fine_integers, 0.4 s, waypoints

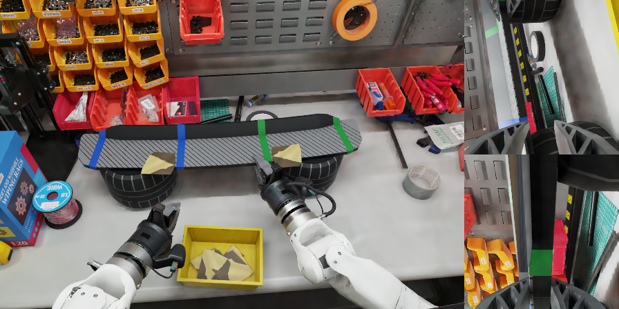R 566 83 147, 95 31 0, 0 0 -100, 13. L 456 283 153, 81 -48 -33, -24 24 -94, 19. Camera -2 226 849, 65 -10 -76, -15 -99 0
56613,8281,14656,-13415,9733,-9777,1311,45649,28295,15308,-9938,19144,-12947,1858

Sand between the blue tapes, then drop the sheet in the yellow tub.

56613,8281,14656,-13415,9733,-9777,312,51570,31576,15766,-12160,14541,-12363,1766
